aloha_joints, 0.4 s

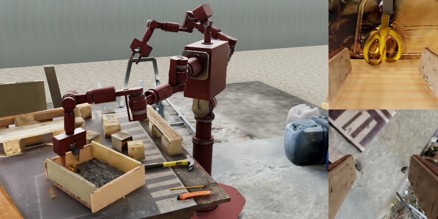R joints 18 83 -3 -53 108 68 -46, 570 -87 323, 32 42 -85, 94 -4 34, 46. L joints -5 5 14 -52 -101 78 -131, 286 893 80, 12 -3 -99, 24 97 0, 62. Base. Camera -736 1911 830, 44 -83 -34, -88 -47 0
[-0.084, 0.080, 0.248, -0.909, -1.768, 1.365, -2.295, 0.83, 0.307, 1.445, -0.061, -0.921, 1.886, 1.186, -0.804, 0.62, 0.000, 0.000, 0.000]

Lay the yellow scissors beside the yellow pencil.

[-0.069, 0.088, 0.260, -0.901, -1.786, 1.345, -2.290, 0.84, 0.307, 1.445, -0.061, -0.921, 1.886, 1.186, -0.804, 0.61, 0.000, 0.000, 0.000]
